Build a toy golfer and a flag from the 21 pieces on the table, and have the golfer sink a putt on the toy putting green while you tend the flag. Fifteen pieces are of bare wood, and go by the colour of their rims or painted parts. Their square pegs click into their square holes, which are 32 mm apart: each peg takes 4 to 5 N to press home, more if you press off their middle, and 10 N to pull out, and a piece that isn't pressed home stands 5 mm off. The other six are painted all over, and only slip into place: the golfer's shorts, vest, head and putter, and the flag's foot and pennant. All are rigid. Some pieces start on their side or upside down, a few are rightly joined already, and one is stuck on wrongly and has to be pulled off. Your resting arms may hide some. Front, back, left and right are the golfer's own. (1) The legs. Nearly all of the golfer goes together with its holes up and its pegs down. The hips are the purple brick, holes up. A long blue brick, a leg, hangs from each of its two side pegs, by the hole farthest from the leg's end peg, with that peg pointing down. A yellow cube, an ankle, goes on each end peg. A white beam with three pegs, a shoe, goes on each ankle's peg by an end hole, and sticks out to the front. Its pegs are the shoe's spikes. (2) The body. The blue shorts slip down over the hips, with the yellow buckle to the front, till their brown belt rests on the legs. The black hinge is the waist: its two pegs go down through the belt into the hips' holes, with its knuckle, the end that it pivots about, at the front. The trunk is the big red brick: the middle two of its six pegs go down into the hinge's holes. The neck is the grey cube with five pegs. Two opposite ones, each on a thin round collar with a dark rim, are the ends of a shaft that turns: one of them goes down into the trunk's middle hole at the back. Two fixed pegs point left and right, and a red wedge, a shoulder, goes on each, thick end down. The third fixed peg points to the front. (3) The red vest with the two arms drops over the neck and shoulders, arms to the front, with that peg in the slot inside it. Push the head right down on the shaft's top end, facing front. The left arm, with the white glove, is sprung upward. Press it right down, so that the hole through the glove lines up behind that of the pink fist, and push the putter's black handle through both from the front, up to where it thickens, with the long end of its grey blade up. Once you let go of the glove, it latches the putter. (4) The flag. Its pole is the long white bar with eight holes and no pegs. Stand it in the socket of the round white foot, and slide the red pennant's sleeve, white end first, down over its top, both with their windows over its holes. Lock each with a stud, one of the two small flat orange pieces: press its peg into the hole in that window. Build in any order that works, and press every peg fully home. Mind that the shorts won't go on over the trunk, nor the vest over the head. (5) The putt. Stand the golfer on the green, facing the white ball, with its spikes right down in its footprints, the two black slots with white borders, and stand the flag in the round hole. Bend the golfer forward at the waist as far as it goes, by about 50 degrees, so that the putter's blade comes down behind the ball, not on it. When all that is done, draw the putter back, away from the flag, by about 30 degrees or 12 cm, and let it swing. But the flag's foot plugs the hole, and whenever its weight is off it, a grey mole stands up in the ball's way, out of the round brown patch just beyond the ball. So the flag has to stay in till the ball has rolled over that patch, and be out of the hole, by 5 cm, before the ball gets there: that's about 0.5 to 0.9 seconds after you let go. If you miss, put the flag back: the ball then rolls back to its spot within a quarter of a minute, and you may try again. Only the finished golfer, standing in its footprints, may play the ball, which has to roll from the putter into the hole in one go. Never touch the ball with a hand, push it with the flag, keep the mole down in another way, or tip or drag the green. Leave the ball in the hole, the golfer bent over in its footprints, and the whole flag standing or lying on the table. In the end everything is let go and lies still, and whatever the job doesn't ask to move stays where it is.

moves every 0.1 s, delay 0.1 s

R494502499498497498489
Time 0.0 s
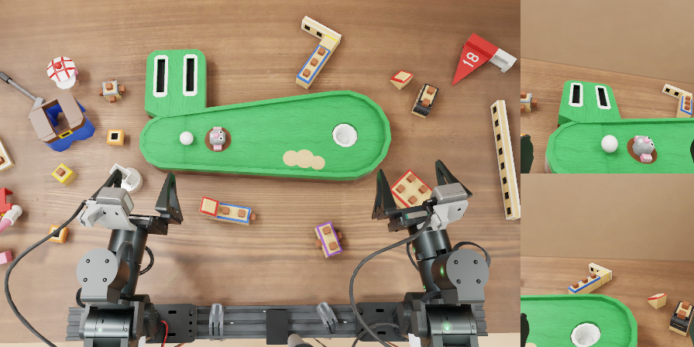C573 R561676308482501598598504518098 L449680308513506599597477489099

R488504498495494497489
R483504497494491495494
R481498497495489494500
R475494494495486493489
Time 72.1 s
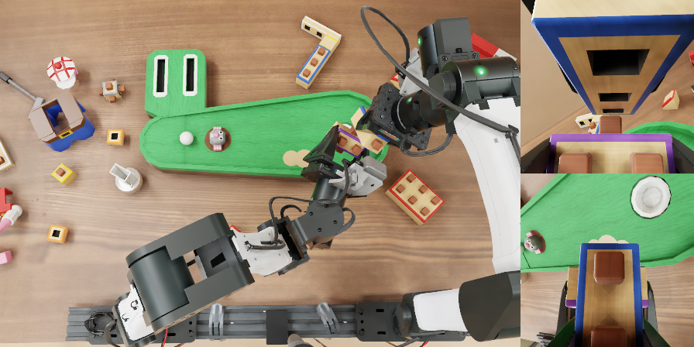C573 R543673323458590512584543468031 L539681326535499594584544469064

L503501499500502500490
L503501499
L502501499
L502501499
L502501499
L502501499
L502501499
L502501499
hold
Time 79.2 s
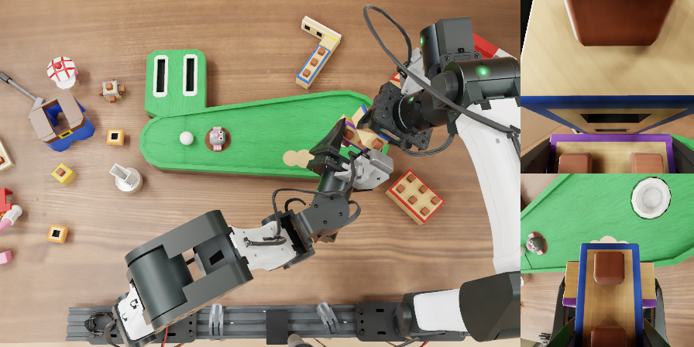C573 R543673323458590513584544467031 L542679328537499593584543467064

R499501499 L500498500500500499525
L499500500500500500516
L497506499
L496507499
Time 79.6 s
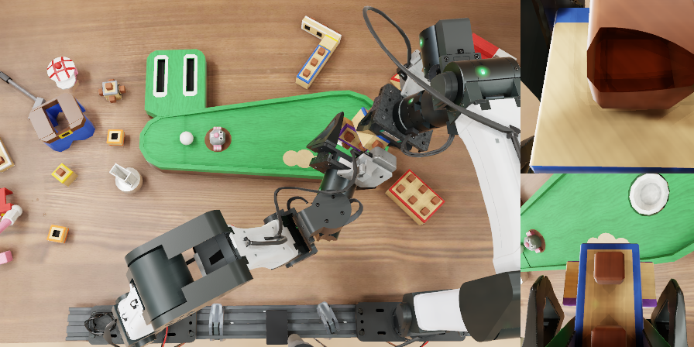C573 R544673322458590512584543467031 L543676328538497593585542467087

L496507499
L490512486498499503500
L484517472497499503500
L481519471496499504500
L480517471493498503500
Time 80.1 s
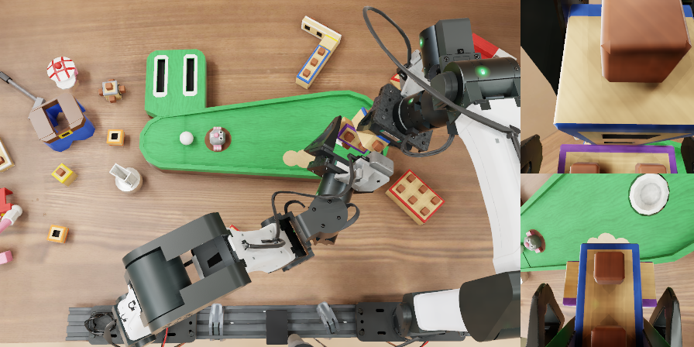C573 R544673322458590512584543467031 L542677325538497592584542466087

L476512476490496501500
L473508481486494497483
L471504486484493492483
R498498502505498500490 L474502492485493489478
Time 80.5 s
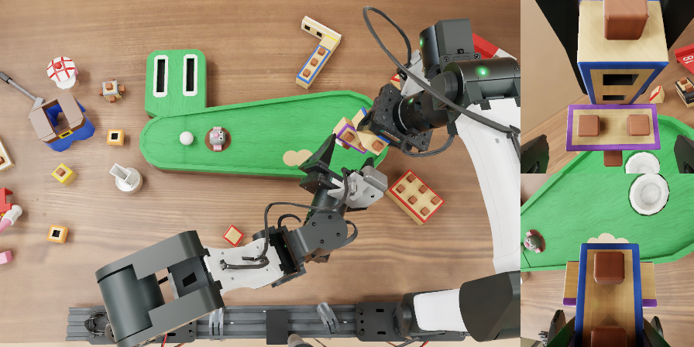C573 R544673322458590512584543467031 L538678319537507592584540463075

R498496503510496499490 L478502495487494489485
R498495504514494498490 L482503497489494490493
R500491502517493498490 L485501498490495491500
R500492502520492497490 L482498498486494489489
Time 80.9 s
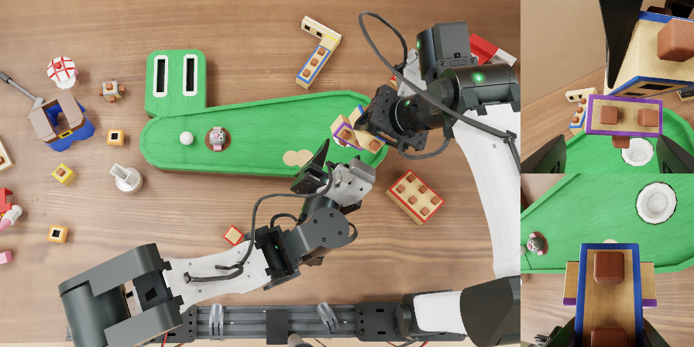C573 R542673324457588519585547475031 L533676317535517592588527462057

R499496503522491496490 L478496498483493487489
R498500502522490495490 L476493497481492484495
R498502502522489495490 L477493496480492482500
R498502502522489495490 L478495495479492481500
